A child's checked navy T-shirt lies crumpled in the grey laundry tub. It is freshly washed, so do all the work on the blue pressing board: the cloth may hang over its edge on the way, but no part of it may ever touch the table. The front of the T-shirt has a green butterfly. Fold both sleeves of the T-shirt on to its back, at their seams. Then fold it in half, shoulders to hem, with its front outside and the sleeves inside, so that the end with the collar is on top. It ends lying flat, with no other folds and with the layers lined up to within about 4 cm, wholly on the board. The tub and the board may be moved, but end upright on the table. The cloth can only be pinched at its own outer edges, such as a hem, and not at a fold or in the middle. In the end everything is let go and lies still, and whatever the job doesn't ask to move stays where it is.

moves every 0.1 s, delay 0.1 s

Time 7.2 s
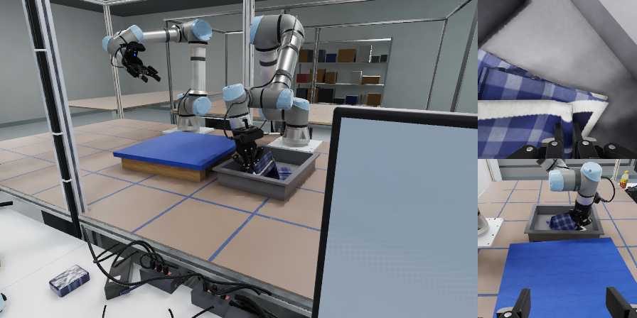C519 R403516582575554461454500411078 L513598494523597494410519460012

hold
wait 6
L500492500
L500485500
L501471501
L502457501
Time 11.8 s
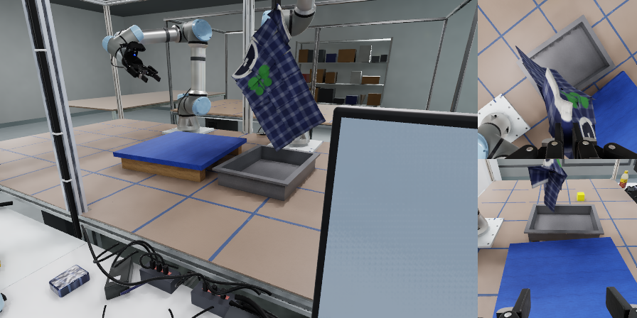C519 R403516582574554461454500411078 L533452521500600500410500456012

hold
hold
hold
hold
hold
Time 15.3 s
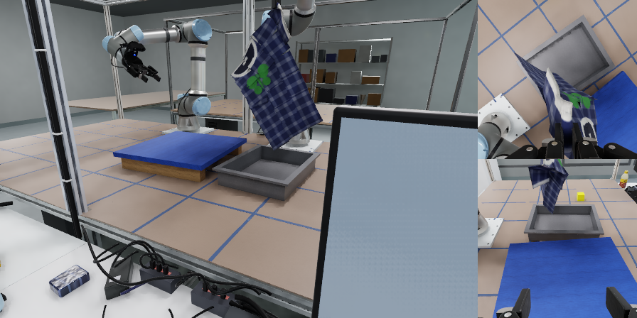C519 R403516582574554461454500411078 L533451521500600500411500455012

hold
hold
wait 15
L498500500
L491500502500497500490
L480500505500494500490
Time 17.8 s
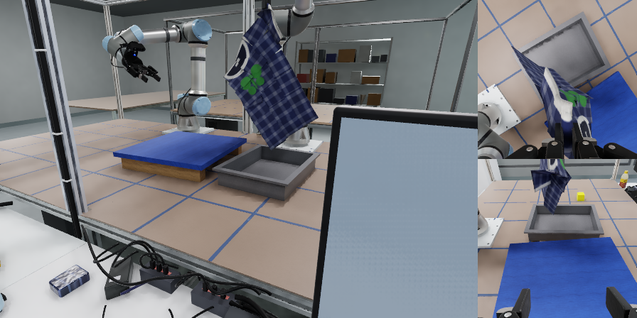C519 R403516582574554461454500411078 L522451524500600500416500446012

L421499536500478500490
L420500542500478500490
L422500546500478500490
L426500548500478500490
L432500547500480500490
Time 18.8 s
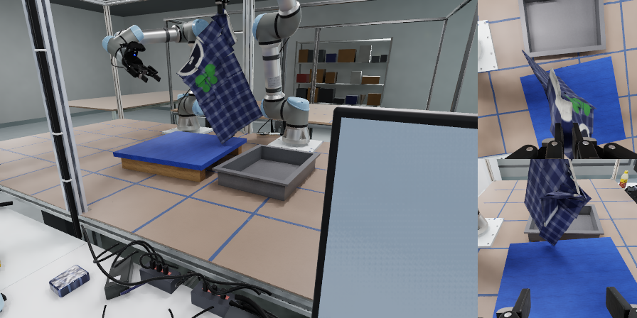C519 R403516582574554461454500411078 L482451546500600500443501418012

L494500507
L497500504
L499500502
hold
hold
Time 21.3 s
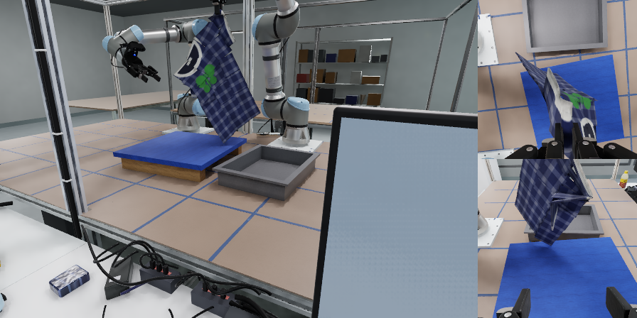C519 R403516582574554461454500411078 L480452548500600500445500417012

hold
hold
hold
hold
hold
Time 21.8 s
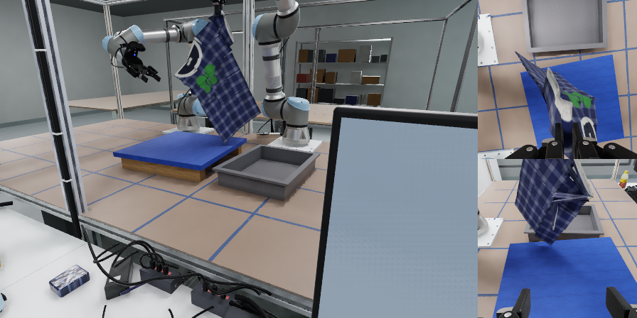C519 R403516582574554461454500411078 L480452548500600500445500417012

hold
hold
hold
hold
hold
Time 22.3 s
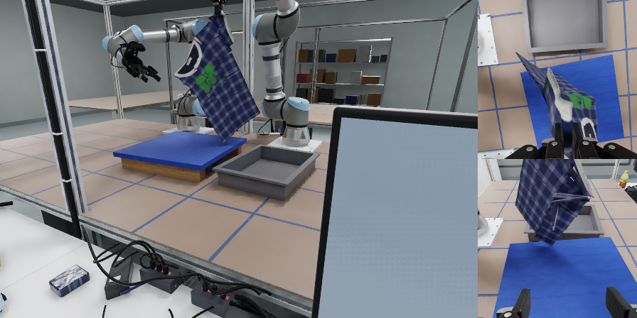C519 R403516582574554461454500411078 L480452548500600500445501417012

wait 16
R505501498499499498493
R511502495498499497493
R516503493497498495493
R520503492497498494490
R522504491497498493500
R523504491497497492500
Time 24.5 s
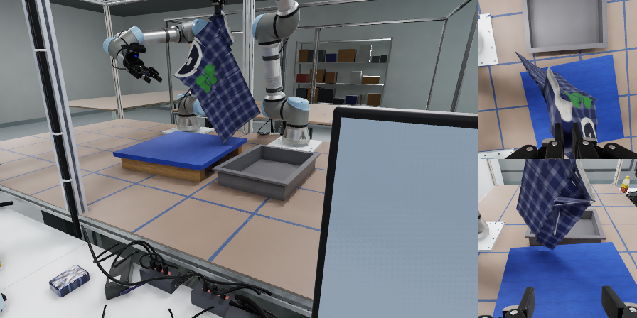C519 R406517581577551461455500411071 L480452548500600500445501417012

R523504491497497492500
R523504490497497492500
R523504490496497492500
R523504490496498493500
R524504490496498493500
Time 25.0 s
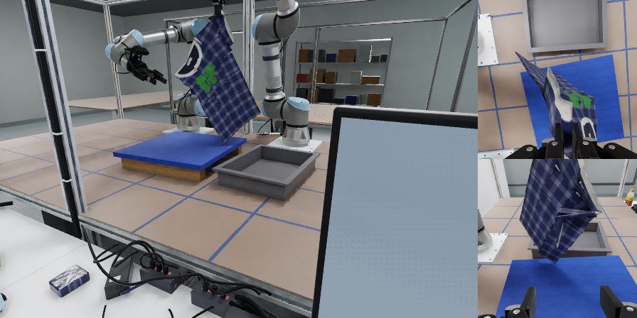C519 R413518578582544462458500409068 L480452548500600500445501417012

R524504491496498493500
R524504491497497492500
R523504491497497492500
R523504491497497492495
R523504490497497492495
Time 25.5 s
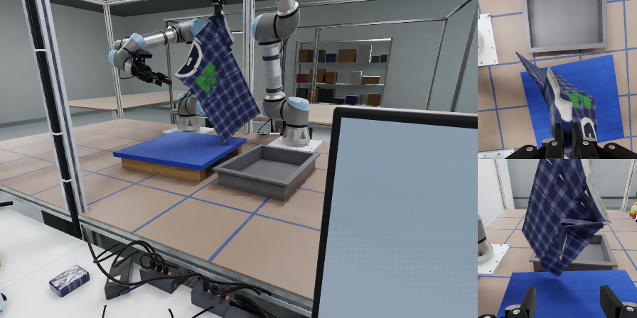C519 R420519575586536463460500408068 L480452548500600500445501417012

R523504490497498493495
R523504490496498493490
R523504490496498493500
R523504491496497492500
R523504491497497492500
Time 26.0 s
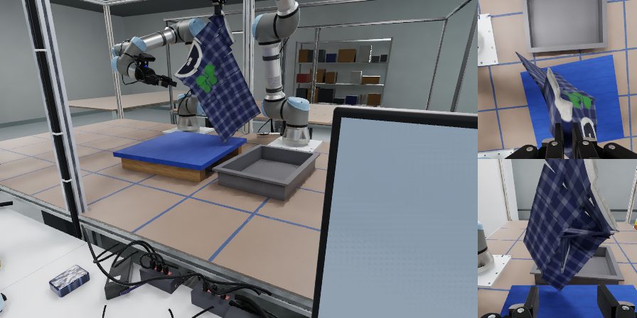C519 R426520572589528464463500407061 L480452548500600500445501417012

R523504491497497493500
R523503490497498494500
R523503490497498494500
R523503490497498495500
R523503491498498495500
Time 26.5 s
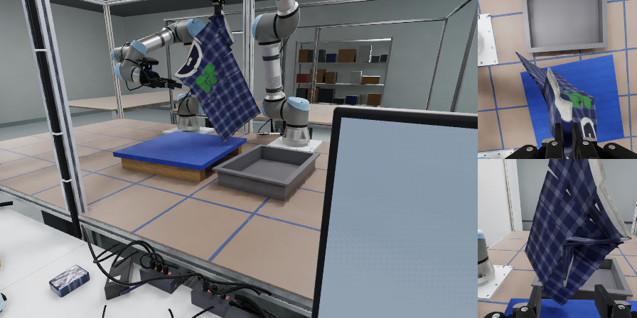C519 R433522569592520466465499406058 L480452548500600500445501417012

R522503491498498495500
R521503491498499495500
R517502493498499496500
R516502493499500497500
R515502494
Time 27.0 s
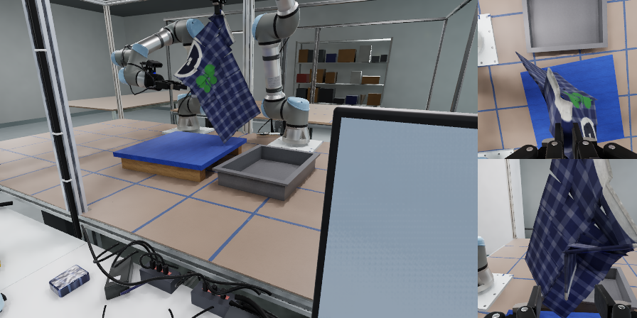C519 R440523567593515467467499406058 L480452548500600500445501417012

R514502494
R514502495
R513502496
R512502496
R511502496
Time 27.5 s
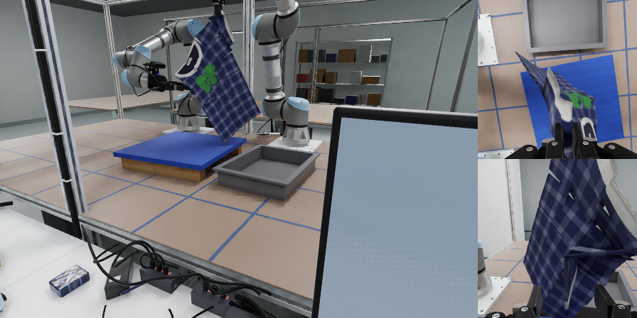C519 R444523565593514467467499406058 L480452548500600500445501417012

R510501497
R509501497
R508500498
R507500498
R506500498
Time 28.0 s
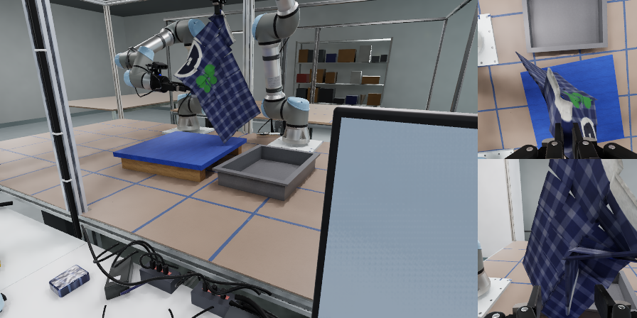C519 R447524564593514467467499406058 L480452548500600500445501417012

R506500498
R505500498
R505500498
R505500499
R505500499
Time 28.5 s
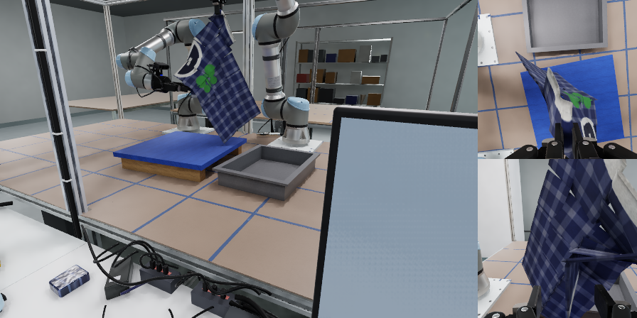C519 R448524563593514467467499406058 L480452548500600500445501417012

R505500499
R504499499
R504499499
R504499499
R504500499
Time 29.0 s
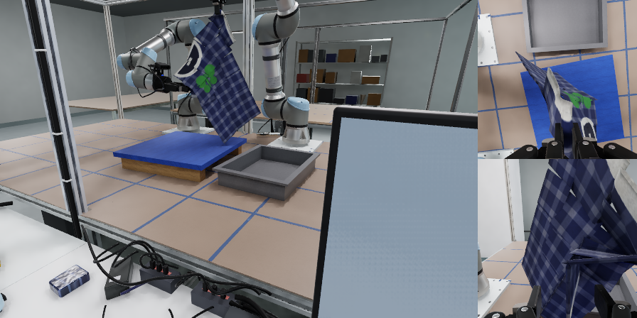C519 R449524563593514467467499406058 L480452548500600500445501417012

R504500499
R504500499
R503499499
R502499499
R502499500499500500460
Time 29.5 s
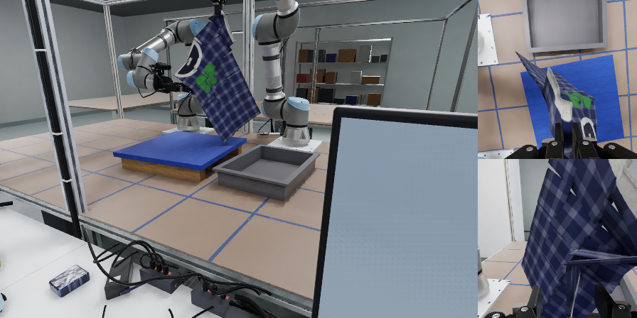C519 R450524563593514467467499406058 L480452548500600500445501417012

R501499500499500500460
R501499500499500500460
hold
R500500500500500500460
R500500500500500500475
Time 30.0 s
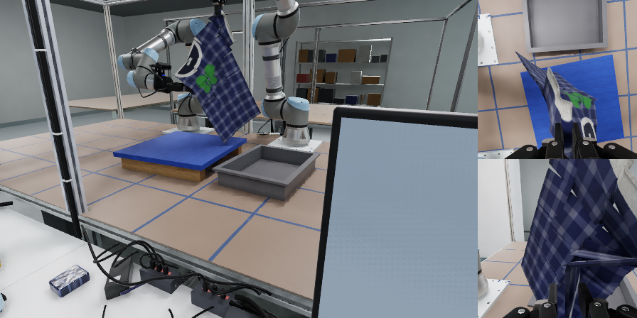C519 R451524563593514467467498406022 L480452548500600500445501417012

R500500500500500500482
R500500500500500500482
R500500500500500500488
R500500500500500500488
R500500500500500500488
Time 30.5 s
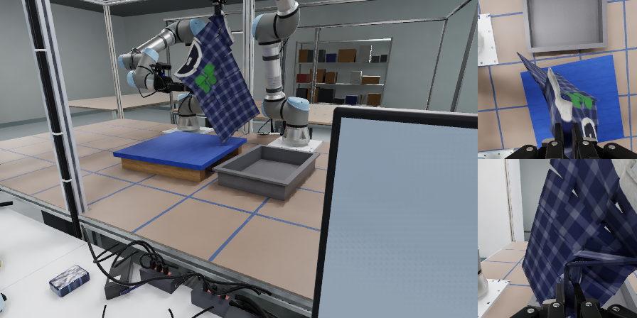C519 R451524563593514467467498406012 L480452548500600500445501417012

hold
hold
hold
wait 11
R496500504502500503490 L502501502
R493500509503500506490 L504503504500499501490
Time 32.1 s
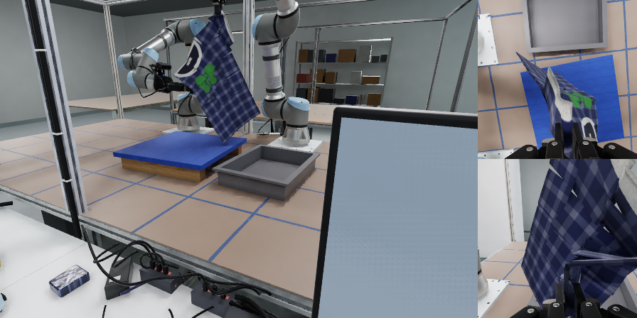C519 R451524563593514467467498406012 L480452548500600500445501417012

R489499513504500509490 L506505506
R485497515504500511490 L507505507
R484497515504500511490 L507505507500498502490
R483495515505501512490 L507505506
R482495514505501512490 L506504506
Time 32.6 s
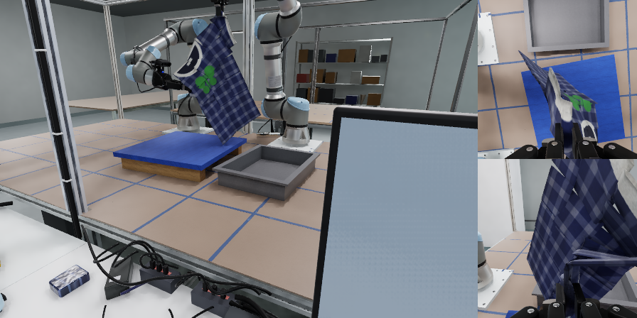C519 R448524566592523468467499406012 L482453550499600501446500416012

R482494514505501512490 L506504505501498502490
R482494513504501511490 L505503505
R482493513504501511490 L505503505
R482491513504501511490 L505503504501498502490
R481490513504501511490 L505503504
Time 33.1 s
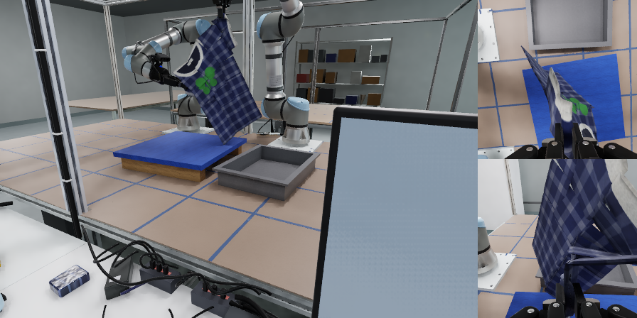C519 R443522570588535468466499406012 L483454551498600501447500415012

R481489512504501511490 L505503504
R483490511504500510490 L504502504
R483490511504500510490 L504502504501499501490
R483489511504500510490 L504502504
R483488511504501510490 L504502504501498502490
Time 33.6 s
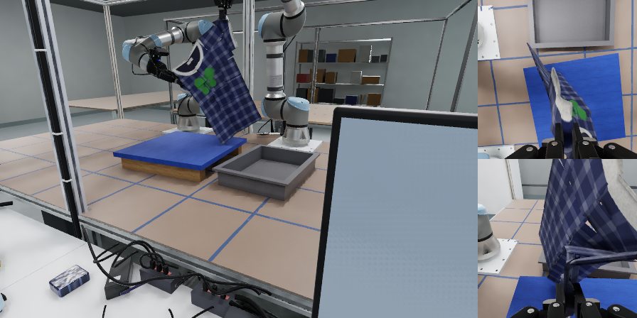C519 R438519574584545469466500406012 L484455552497600502448500415012

R482487511504501511490 L504503504
R482487511504501511490 L504503504
R485489509504501509490 L503502503
R485488509504500509490 L503502503501499501490
R485487509504500509490 L503502503501498501490
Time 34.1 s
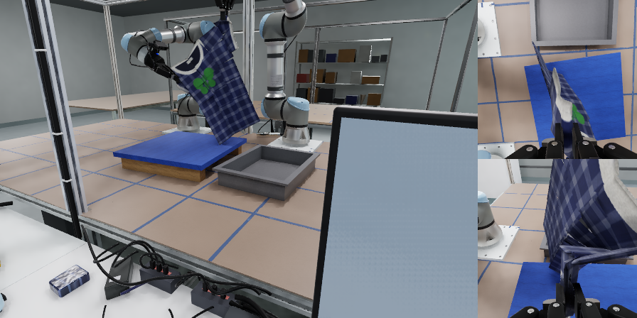C519 R433515577578555471465500406012 L485456553495600503449500414012

R484486510504500509490 L503502503
R483485511504501510490 L503502503
R483485511504501510490 L503502503500498502490
R484485510504501510490 L503502503
R484485510504501510490 L504502503
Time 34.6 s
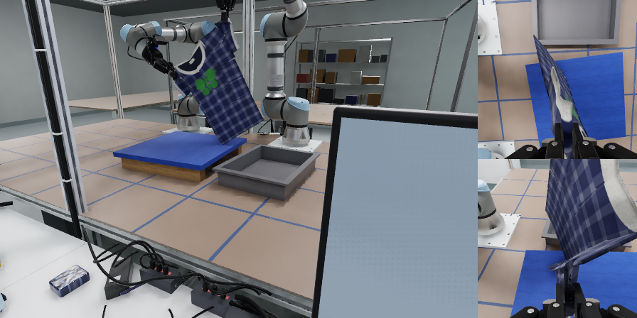C519 R429511580573563473465500406012 L486457554494600503450500413012

R485484510504501510490 L504502503501499502490
R484483510504501510490 L504502503
R484482510504501510490 L504502503501499501490
R484482510504500510490 L503502503501498501490
R485483509504500510490 L503502503
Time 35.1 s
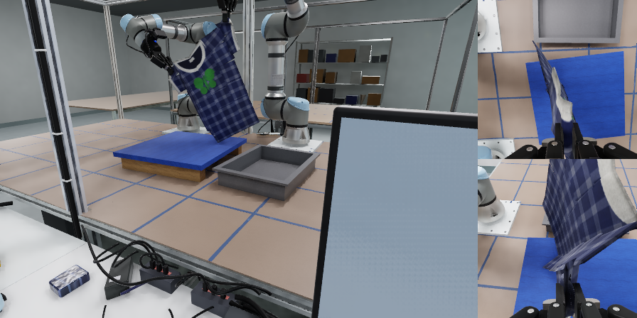C519 R424507583566571475464501407012 L487458555493600504451500413012

R485482509504500510490 L503502504
R486482509504501510490 L503502504501498502490
R487481509504501511490 L504502504
R487481510504501511490 L504502503
R487480510504501511490 L504502503
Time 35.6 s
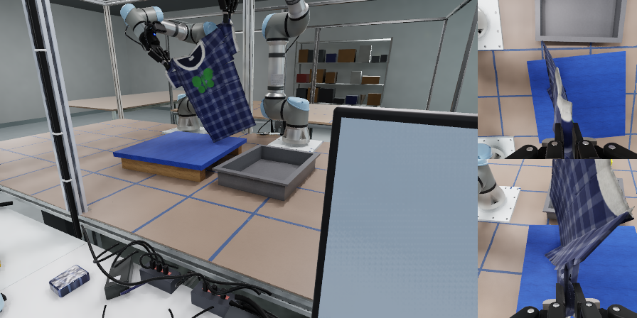C519 R420501586558579478464501407012 L488458556491600505453500412012

R487481509504500510490 L503502503500499501490
R488481509504500510490 L503502503500499501490
R488481508504500510490 L503503504500498502490
R488480508504500511490 L504503504
R488480508504501511490 L504503504
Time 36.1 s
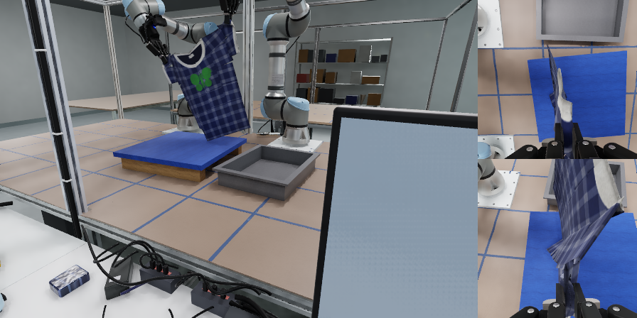C519 R417496589549585481464501407012 L489459557490599505454500411012

R488480509505501511490 L504503504501498502490
R490483507504501509490 L503502503
R490483507504501509490 L503502503
R491482507504501510490 L503502503
R490481508504500511490 L504502503501498501490
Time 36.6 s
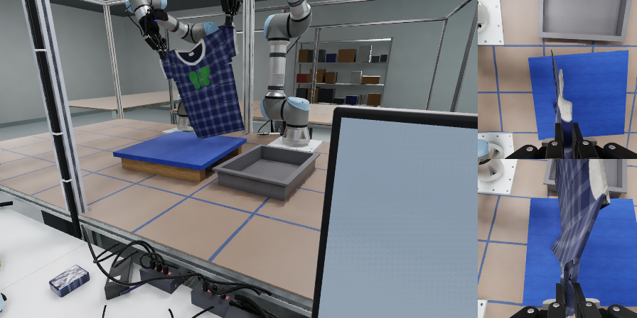C519 R414490591539591485463501407012 L490460558488599505455500411012

R490480508505500511490 L504503504
R491481508504500511490 L504503504
R491480508505501511490 L504503504501498502490
R491480508505501512490 L504503504
R492480508505501512490 L505503504
